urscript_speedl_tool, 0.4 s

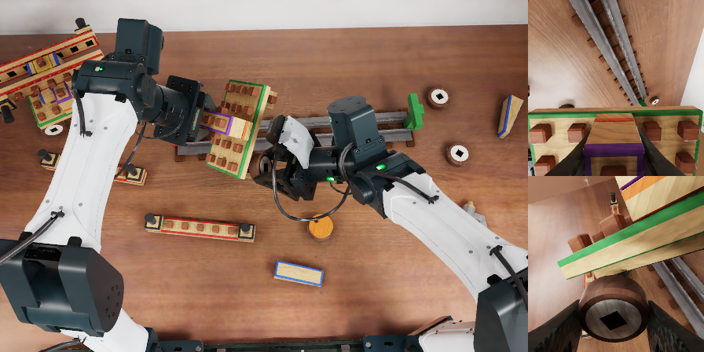R -2 701 280, -86 49 15, 27 17 95, 51. L -98 670 356, 51 83 23, 28 -42 87, 31. Camera 898, -1 94 35, 100 1 0

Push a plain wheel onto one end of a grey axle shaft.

speedl(in_tool([-0.002, -0.002, 0.014, 0.00, 0.00, 0.00]), a=5) # right
rq_move(230) # right
speedl(in_tool([0.000, 0.000, 0.000, 0.00, 0.00, 0.00]), a=5) # left
rq_move(255) # left
